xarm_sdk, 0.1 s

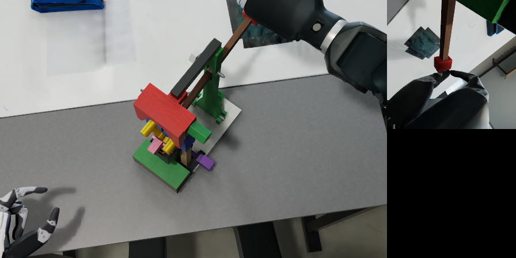R 588 -111 262, 62 12 -78, 44 77 47, 0, tips 19 100 169, 20 122 184, 2 93 123, -16 98 125, -34 101 121. L 331 244 155, 43 -90 -3, 79 36 49, 30, tips 11 91 169, 14 141 181, 20 94 118, 37 92 111, 53 94 119. Camera 182 26 1018, 27 -3 -96, -11 -99 0
right.set_servo_cartesian([588.3, -110.8, 262.4, 148.8, 24.8, 136.1])
right.set_gripper_position(0)
right.move_thumb(18.7, 99.8, 169.2)
right.move_index(19.7, 122.1, 184.1)
right.move_middle(1.7, 92.9, 122.9)
right.move_ring(-16.2, 98.3, 124.7)
right.move_little(-34.2, 100.8, 120.9)
left.set_servo_cartesian([330.6, 244.5, 155.4, 94.0, 60.4, 29.1])
left.set_gripper_position(290)
left.move_thumb(11.4, 90.5, 169.4)
left.move_index(13.7, 141.1, 181.2)
left.move_middle(20.0, 93.8, 117.8)
left.move_ring(37.0, 92.0, 110.6)
left.move_little(53.1, 93.9, 118.6)

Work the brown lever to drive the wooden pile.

right.set_servo_cartesian([589.1, -113.0, 261.0, 148.1, 24.8, 135.3])
right.move_index(19.7, 122.0, 184.1)
right.move_ring(-16.2, 98.4, 124.5)
left.set_servo_cartesian([323.3, 247.3, 154.0, 96.9, 59.1, 32.6])
left.set_gripper_position(338)
left.move_thumb(11.3, 91.2, 169.2)
left.move_index(13.7, 140.9, 181.2)
